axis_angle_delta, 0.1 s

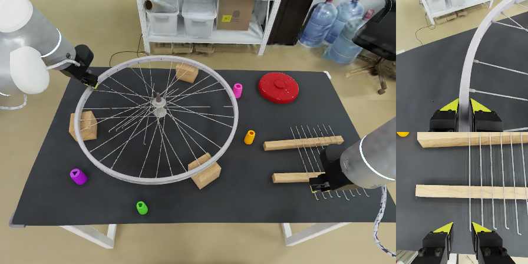R 387 -372 79, 11 1 -99, 6 -100 0, 26. L 797 388 84, 32 -13 -94, -39 -92 0, 14. Camera 150 15 722, 56 -4 -83, -1 -100 4

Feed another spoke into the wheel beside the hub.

right position: -0.4 -0.9 -0.4; rotation: -0.72 0.47 -0.51 0.4; gripper: 2.6
left position: 0.0 0.0 0.0; rotation: -0.51 -0.30 0.81 0.1; gripper: 0.0
